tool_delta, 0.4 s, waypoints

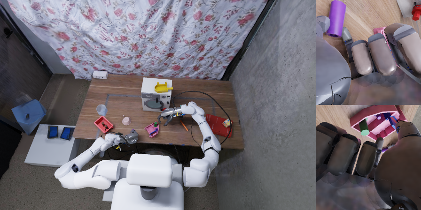R 65 1265 579, -17 91 -39, 72 -15 -67, 31, tips -63 -141 232, -63 -182 231, -25 -141 141, -5 -144 132, 11 -151 128. L -188 1371 529, -8 59 80, 100 0 10, 18, tips -67 150 214, -69 181 219, -35 149 126, -21 153 116, -2 162 108. Camera 1383, 2 86 52, 100 -2 0

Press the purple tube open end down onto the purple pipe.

R500500500500500500503t500500500i500501500 L507499494501500501490t500500500m500500500
